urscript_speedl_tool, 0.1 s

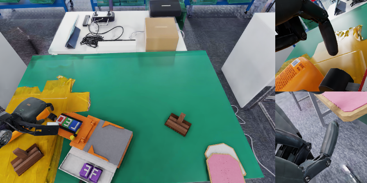R 415 706 35, -56 9 82, 10 99 -4, 33, tips 77 129 63, 55 133 144, 33 95 74, 11 104 76, -11 113 68. L -400 641 336, 4 95 30, -56 27 -78, 48, tips 52 -122 99, 2 -144 152, -10 -96 73, -31 -98 75, -50 -97 68. Camera 734, 1 81 59, 100 -1 0

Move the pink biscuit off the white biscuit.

speedl(in_tool([-0.014, 0.032, 0.078, -0.02, -0.05, 0.00]), a=5) # right
rq_move(178) # right
set_thumb([0.000, 0.000, 0.000]) # right
set_index([0.000, 0.000, 0.000]) # right
set_middle([0.000, 0.000, 0.000]) # right
set_ring([0.000, 0.000, 0.000]) # right
set_little([0.000, 0.000, 0.000]) # right
speedl(in_tool([0.000, 0.000, 0.000, 0.00, 0.00, 0.00]), a=5) # left
rq_move(117) # left
set_thumb([0.000, 0.000, 0.000]) # left
set_index([0.000, 0.000, 0.000]) # left
set_middle([0.000, 0.000, 0.000]) # left
set_ring([0.000, 0.000, 0.000]) # left
set_little([0.000, 0.000, 0.000]) # left
